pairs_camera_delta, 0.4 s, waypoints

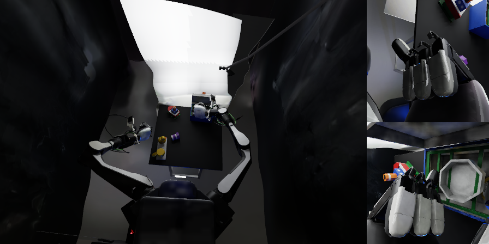R 135 -91 1432, 4 18 98, 99 12 -6, 69, tips 38 119 70, 41 24 77, 23 74 5, 38 72 -9, 49 71 -26. L -302 38 1330, -39 0 92, 92 -5 39, 30, tips 34 -101 74, 34 -44 76, 17 -76 7, 31 -76 -4, 42 -80 -24. Camera 1272, 0 -51 -86

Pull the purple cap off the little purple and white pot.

R: position x=+0 y=-11 z=-25 rotation rx=-0.4 ry=+0.4 rz=+0.1 grip=+7 | L: position x=+25 y=+0 z=-2 rotation rx=-2.7 ry=-0.6 rz=-7.6 grip=+11 thumb thumb_x=+0 thumb_y=+0 thumb_z=+0 index index_x=+0 index_y=+1 index_z=+0
